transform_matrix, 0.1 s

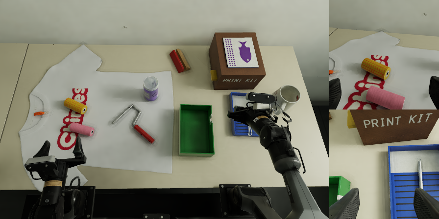R 297 -324 170, 67 -3 -74, -10 -99 -5, 62. L 178 316 178, 97 9 -24, 11 -99 6, 100. Camera 2 -1 874, 39 -3 -92, -2 -100 3
right matrix: 0.738 -0.098 0.668 0.297 -0.103 -0.994 -0.032 -0.324 0.667 -0.045 -0.743 0.170; gripper: 0.062
left matrix: 0.238 0.106 0.966 0.178 0.081 -0.993 0.089 0.316 0.968 0.057 -0.245 0.178; gripper: 0.100

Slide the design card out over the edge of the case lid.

right matrix: 0.727 -0.089 0.680 0.337 -0.091 -0.995 -0.033 -0.330 0.680 -0.039 -0.732 0.184
